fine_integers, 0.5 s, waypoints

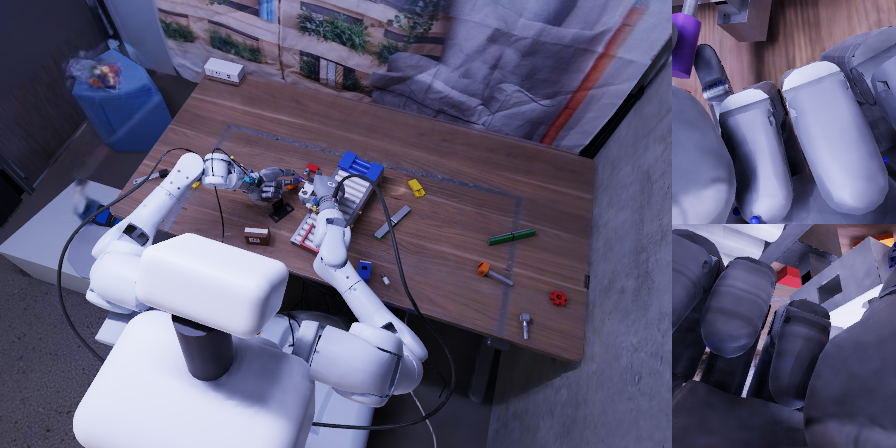R 547 104 86, 20 44 -88, -97 18 -13, 59, tips -56 -130 242, -55 -205 242, -19 -135 144, 4 -133 146, 21 -137 140. L 579 159 94, 34 -94 -8, -5 6 -100, 11, tips -76 156 213, -77 177 215, -35 142 114, -14 142 110, 7 145 107. Camera -170 -242 1221, 48 18 -86, 34 -94 0
54695,10444,8593,-17445,20240,2854,5901,-5644,-13013,24170,-5464,-20519,24159,-1889,-13545,14357,428,-13261,14628,2106,-13688,13971,57890,15899,9440,-4063,21214,-19733,1130,-7585,15574,21292,-7693,17723,21472,-3510,14176,11353,-1386,14168,10960,714,14505,10708

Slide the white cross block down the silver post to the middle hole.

54712,10425,8600,-17445,20240,2855,1527,-5636,-13002,24172,-5446,-20474,24162,-1885,-13538,14367,428,-13261,14628,2106,-13688,13971,57751,15025,9441,-4074,21179,-19776,0,-7592,15552,21305,-7689,17714,21469,-3508,14172,11359,-1386,14167,10961,714,14505,10708
